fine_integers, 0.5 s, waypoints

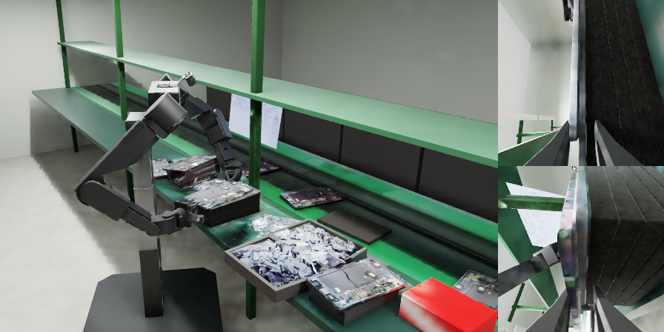R 98 -128 82, 63 78 2, 5 -2 -100, 21. L 258 91 87, -26 -97 -1, 5 -1 -100, 21. Camera 95 -1756 842, 13 93 -34, 99 -13 0
9828,-12778,8165,-15034,4874,-5769,2079,25849,9072,8669,-3325,-21048,21041,2135

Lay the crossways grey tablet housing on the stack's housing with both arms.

9382,-13377,8314,-15304,4931,-5715,2190,25630,9520,8951,-3523,-21200,20741,2234
